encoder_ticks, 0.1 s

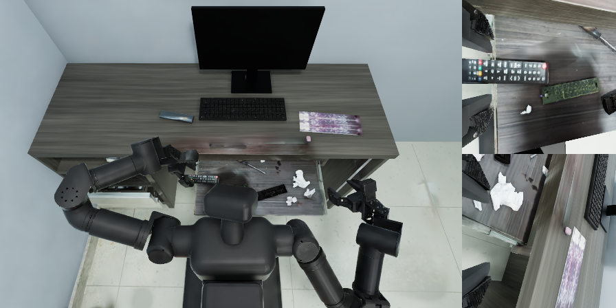R joints 47 -29 -87 -146 -49 63 54, 270 -453 124, 78 27 -57, 35 -93 4, 82. L joints 25 115 32 -136 62 38 -46, 330 179 59, -1 -41 -91, -100 4 -1, 61. Camera -148 3 1159, 48 0 -88, 0 -100 0
2581,1718,1058,382,1495,2761,2657,82,2331,3351,2412,505,2756,2478,1529,61

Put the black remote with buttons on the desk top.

2581,1718,1058,382,1495,2761,2657,82,2401,3396,2425,521,2772,2449,1587,62
